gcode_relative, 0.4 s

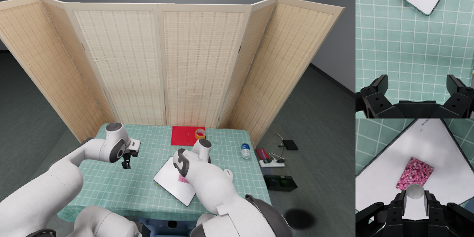R 333 -90 144, -8 23 -97, -95 -32 0, 26. L 343 268 243, 0 0 -100, -100 -4 0, 84. Camera -61 -51 1063, 69 4 -72, 7 -100 0

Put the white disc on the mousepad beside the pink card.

T1 G91 G1 X2.0 Y43.4 Z-18.3 A0.0 B0.0 C0.0 S14.6
